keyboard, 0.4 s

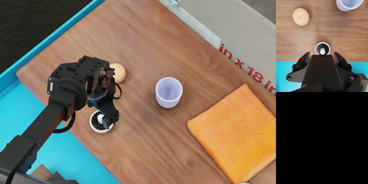R -71 772 310, 0 100 0, 71 0 -70, 56. Camera 840, 0 91 41, 100 0 0

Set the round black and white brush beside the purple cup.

> d3 f26 w2
